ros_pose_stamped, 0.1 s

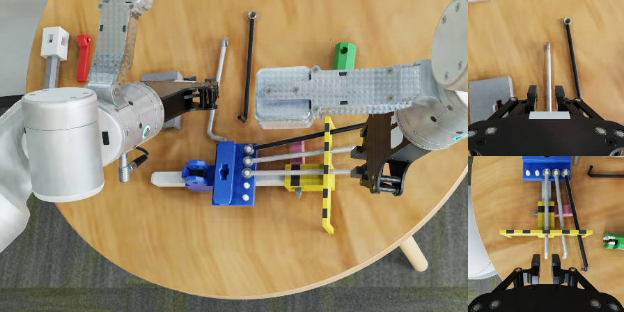R 500 -124 68, -2 48 -88, 100 4 0, 12. L 595 69 45, 54 -8 -84, -9 -99 4, 18. Camera 309 -208 715, 28 31 -91, 10 -95 -29
right_pose: {position: {x: 0.5002, y: -0.1240, z: 0.0679}, orientation: {x: -0.673, y: -0.697, z: -0.171, w: 0.178}}
right_gripper: {position: 0.0120}
left_pose: {position: {x: 0.5949, y: 0.0688, z: 0.0446}, orientation: {x: 0.959, y: -0.038, z: 0.281, w: 0.032}}
left_gripper: {position: 0.0182}

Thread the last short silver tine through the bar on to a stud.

right_pose: {position: {x: 0.5004, y: -0.1239, z: 0.0682}, orientation: {x: -0.673, y: -0.697, z: -0.171, w: 0.178}}
right_gripper: {position: 0.0109}
left_pose: {position: {x: 0.6008, y: 0.0648, z: 0.0413}, orientation: {x: 0.959, y: -0.036, z: 0.280, w: 0.024}}
left_gripper: {position: 0.0190}
